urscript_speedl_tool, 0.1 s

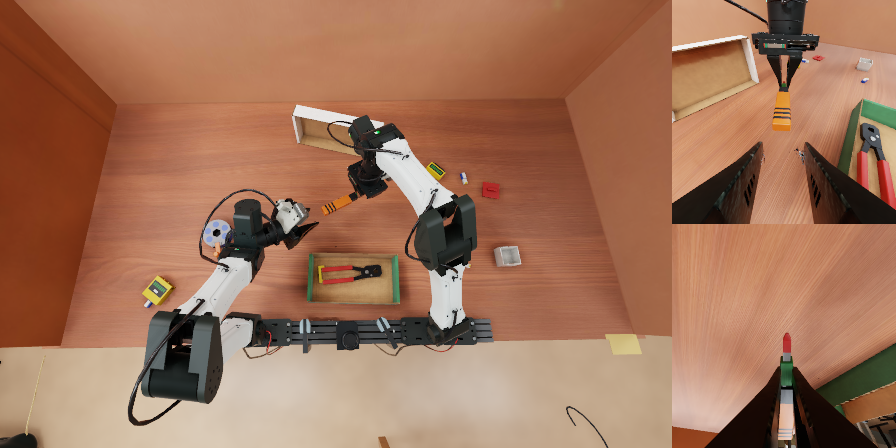R 67 791 343, -16 98 -8, 52 2 -85, 11. L -71 761 256, 77 42 48, 52 0 -85, 42. Camera 878, 0 95 30, 100 0 0

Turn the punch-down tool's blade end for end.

speedl(in_tool([0.000, 0.000, 0.000, 0.00, 0.00, 0.00]), a=5) # right
rq_move(255) # right
speedl(in_tool([0.033, -0.039, 0.108, 0.04, -0.01, 0.02]), a=5) # left
rq_move(142) # left
